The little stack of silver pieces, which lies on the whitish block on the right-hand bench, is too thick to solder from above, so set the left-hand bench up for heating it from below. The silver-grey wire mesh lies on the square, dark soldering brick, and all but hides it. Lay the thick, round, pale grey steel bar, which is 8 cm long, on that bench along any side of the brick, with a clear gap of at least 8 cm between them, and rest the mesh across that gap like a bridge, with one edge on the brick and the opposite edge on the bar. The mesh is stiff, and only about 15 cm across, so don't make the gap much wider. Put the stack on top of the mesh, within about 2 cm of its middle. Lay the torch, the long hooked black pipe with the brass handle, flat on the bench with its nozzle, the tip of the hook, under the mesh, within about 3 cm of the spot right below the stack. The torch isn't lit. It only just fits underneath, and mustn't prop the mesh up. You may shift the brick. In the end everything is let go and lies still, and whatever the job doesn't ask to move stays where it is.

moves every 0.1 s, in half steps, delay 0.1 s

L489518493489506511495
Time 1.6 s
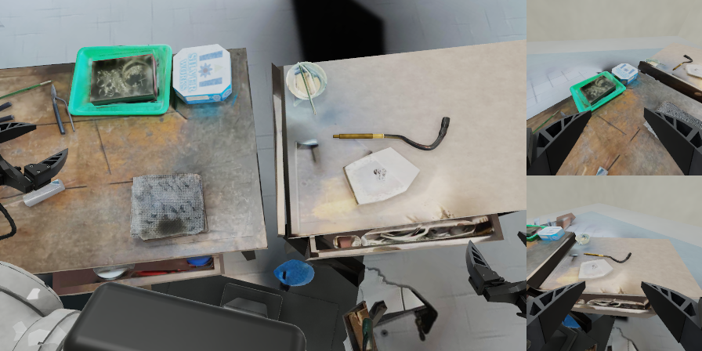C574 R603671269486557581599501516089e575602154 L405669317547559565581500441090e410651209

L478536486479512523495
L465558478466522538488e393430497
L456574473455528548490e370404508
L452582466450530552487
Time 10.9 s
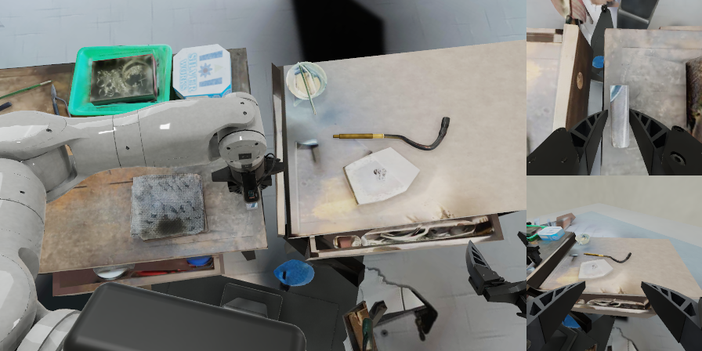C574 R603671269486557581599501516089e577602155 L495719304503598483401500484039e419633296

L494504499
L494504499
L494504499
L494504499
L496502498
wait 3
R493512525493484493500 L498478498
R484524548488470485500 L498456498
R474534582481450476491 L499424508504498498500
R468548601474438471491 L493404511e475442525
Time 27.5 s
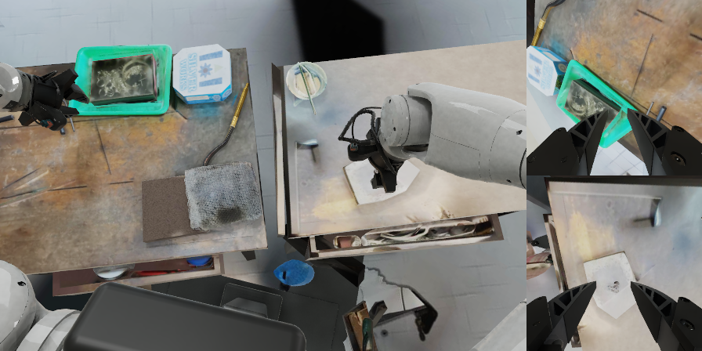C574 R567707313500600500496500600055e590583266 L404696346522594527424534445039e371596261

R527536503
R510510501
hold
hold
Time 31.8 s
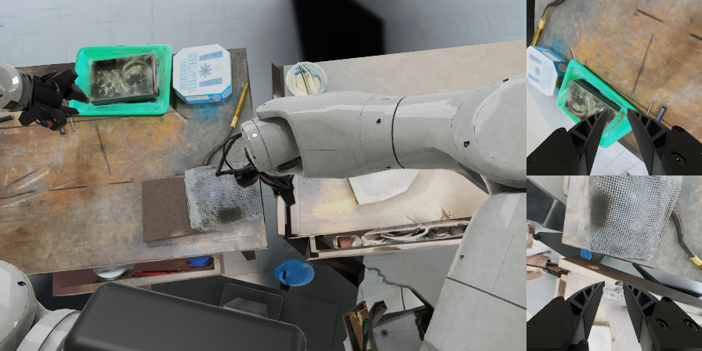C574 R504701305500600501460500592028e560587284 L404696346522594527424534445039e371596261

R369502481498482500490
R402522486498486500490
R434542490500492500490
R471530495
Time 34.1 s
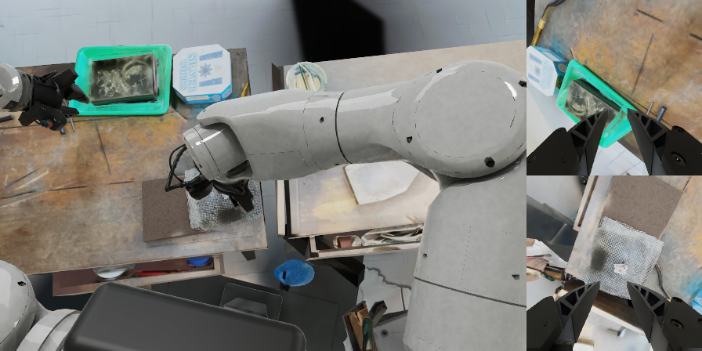C574 R494696300493600496450500586044e557584284 L404696346522594527424534445039e371596261

R609480489491502513500
R611478487491504513500
R611478487491504513500
R566488494495502509500
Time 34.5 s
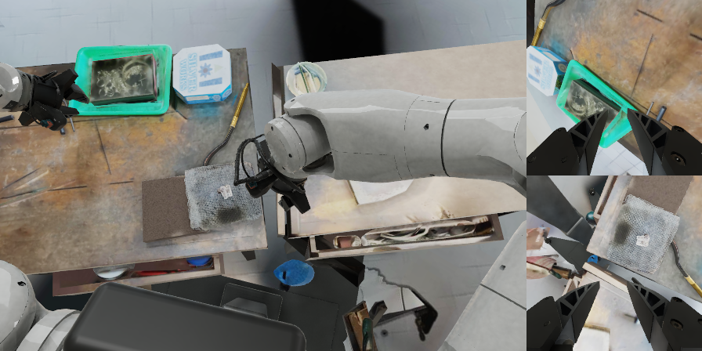C574 R516691297483598490450500586044e576579275 L404696346522594527424534445039e371596261

R522496499
hold
hold
hold
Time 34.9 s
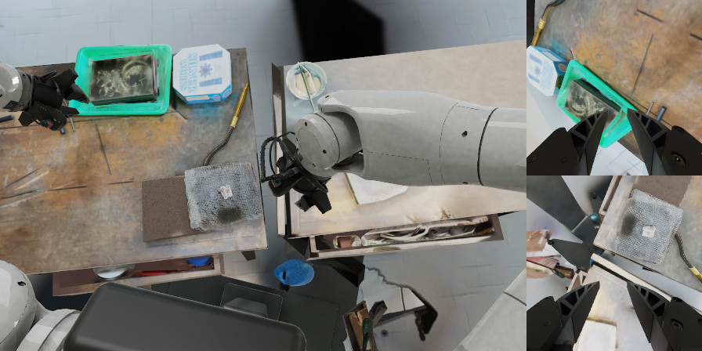C574 R519691297482598490450500587044e582578272 L404696346522594527424534445039e371596261

hold
hold
hold
hold
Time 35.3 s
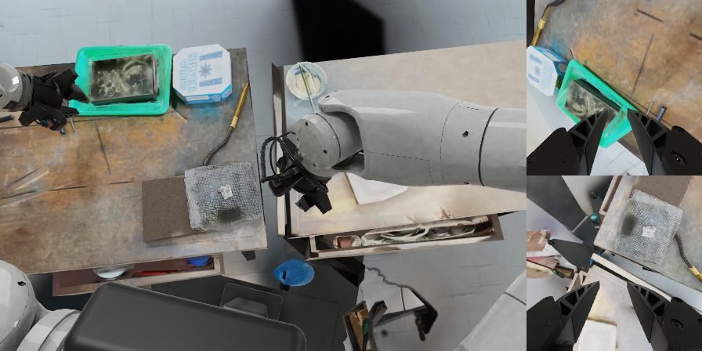C574 R519691297482598490450500587044e582578271 L404696346522594527424534445039e371596261

hold
hold
hold
hold
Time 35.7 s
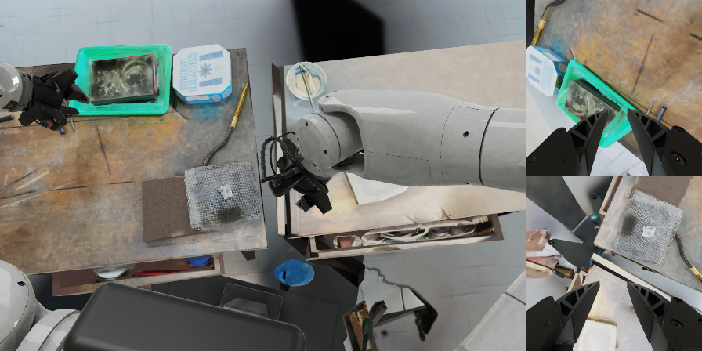C574 R519691297482598490450500587044e582578271 L404696346522594527424534445039e371596261

hold
hold
hold
hold
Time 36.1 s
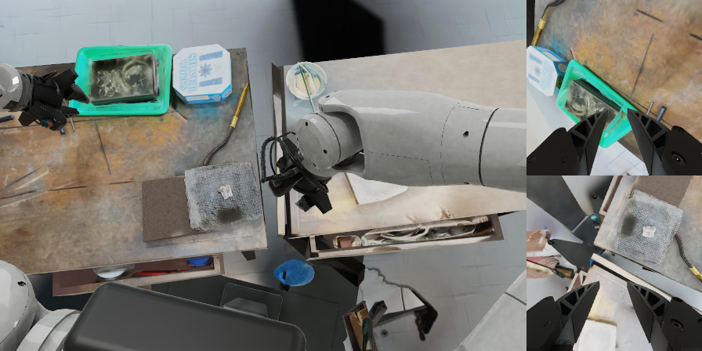C574 R519691297482598490450500587044e582578271 L404696346522594527424534445039e371596261

done
